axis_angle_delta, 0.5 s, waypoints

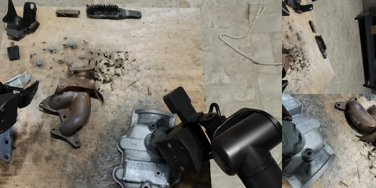R 318 -23 73, -10 55 -83, 78 -48 -41, 61. L 365 322 273, 79 -23 -57, -29 -96 -1, 105. Camera 183 -5 972, 27 7 -96, 26 -97 0

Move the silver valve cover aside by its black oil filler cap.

right position: 10.4 -0.3 3.0; rotation: 0.07 -0.04 -1.00 25.6; gripper: 1.9
